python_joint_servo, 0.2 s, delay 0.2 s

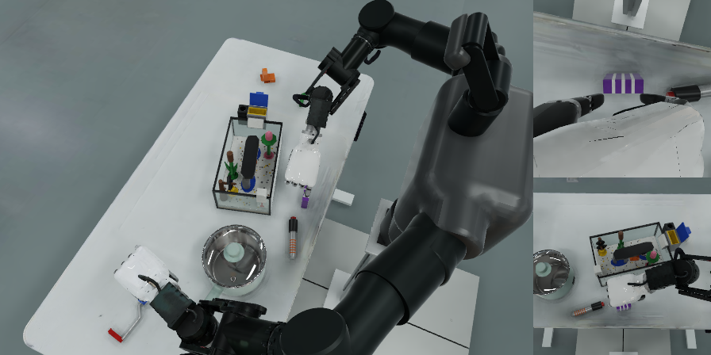R joints 75 -19 -4 90 -126 8 26, 258 12 88, -17 -4 -99, -22 98 0, 37, tips -30 96 192, -31 165 205, -32 117 142, -51 122 141, -69 129 139. L joints -90 66 37 -73 62 15 -21, 473 389 201, 26 -34 -90, 92 -19 34, 46, tips 11 91 200, 12 166 210, 20 115 147, 38 118 146, 56 125 146. Camera 148 525 1002, 21 -46 -86, -91 -41 0
right.servo_j([1.316, -0.329, -0.077, 1.572, -2.199, 0.137, 0.451])
right.gripper.move(0.037)
right.move_thumb(-0.030, 0.096, 0.192)
right.move_index(-0.031, 0.165, 0.205)
right.move_middle(-0.032, 0.117, 0.142)
right.move_ring(-0.051, 0.122, 0.141)
right.move_little(-0.069, 0.129, 0.139)
left.servo_j([-1.580, 1.144, 0.652, -1.274, 1.076, 0.267, -0.373])
left.gripper.move(0.046)
left.move_thumb(0.011, 0.091, 0.200)
left.move_index(0.012, 0.166, 0.210)
left.move_middle(0.020, 0.115, 0.147)
left.move_ring(0.038, 0.118, 0.146)
left.move_little(0.056, 0.125, 0.146)

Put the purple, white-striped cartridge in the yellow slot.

right.servo_j([1.304, -0.323, -0.080, 1.564, -2.207, 0.130, 0.447])
right.gripper.move(0.066)
right.move_thumb(-0.029, 0.091, 0.192)
right.move_index(-0.031, 0.170, 0.206)
left.gripper.move(0.049)
